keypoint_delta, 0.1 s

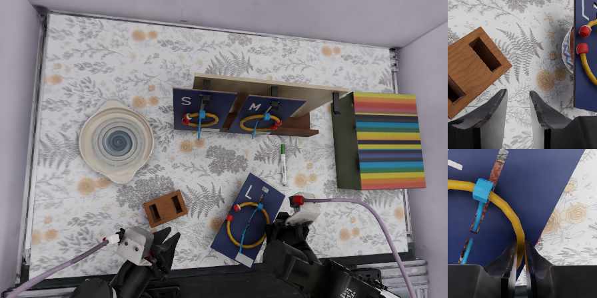R 238 606 -121, -3 87 49, 99 8 -10, 7. L -9 572 -121, 53 44 72, 83 -45 -33, 21. Camera 702, 19 97 12, 98 -19 0

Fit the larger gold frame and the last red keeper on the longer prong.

R504514498508502497495501499 L500500500504498498496502502
